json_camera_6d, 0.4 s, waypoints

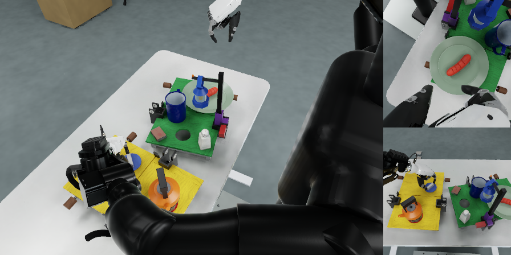R 100 -281 819, 2 82 58, -100 5 -4, 38, tips -17 116 200, -17 170 214, -29 117 165, -49 121 160, -70 124 156. L -192 101 781, 34 51 79, -33 -72 61, 43, tips 19 98 206, 21 171 209, 30 114 157, 51 119 153, 72 124 149. Camera 697, 0 -64 -77
{"right": {"position": [0.100, -0.281, 0.819], "rotation": [0.061, 0.574, -0.817, -0.998, 0.052, -0.037], "gripper": 0.038, "thumb": [-0.017, 0.116, 0.200], "index": [-0.017, 0.170, 0.214], "middle": [-0.029, 0.117, 0.165], "ring": [-0.049, 0.121, 0.160], "little": [-0.070, 0.124, 0.156]}, "left": {"position": [-0.192, 0.101, 0.781], "rotation": [-0.879, 0.471, 0.076, -0.334, -0.720, 0.608], "gripper": 0.043, "thumb": [0.019, 0.098, 0.206], "index": [0.021, 0.171, 0.209], "middle": [0.030, 0.114, 0.157], "ring": [0.051, 0.119, 0.153], "little": [0.072, 0.124, 0.149]}}

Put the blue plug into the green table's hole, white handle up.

{"right": {"position": [0.100, -0.281, 0.819], "rotation": [0.061, 0.574, -0.817, -0.998, 0.050, -0.040], "gripper": 0.044, "thumb": [-0.017, 0.116, 0.200], "index": [-0.017, 0.169, 0.214], "middle": [-0.029, 0.117, 0.165], "ring": [-0.049, 0.121, 0.160], "little": [-0.070, 0.124, 0.156]}, "left": {"position": [-0.189, 0.087, 0.766], "rotation": [-0.877, 0.473, 0.078, -0.333, -0.718, 0.611], "gripper": 0.000, "thumb": [0.019, 0.098, 0.206], "index": [0.021, 0.171, 0.209], "middle": [0.030, 0.114, 0.157], "ring": [0.051, 0.119, 0.153], "little": [0.072, 0.124, 0.149]}}
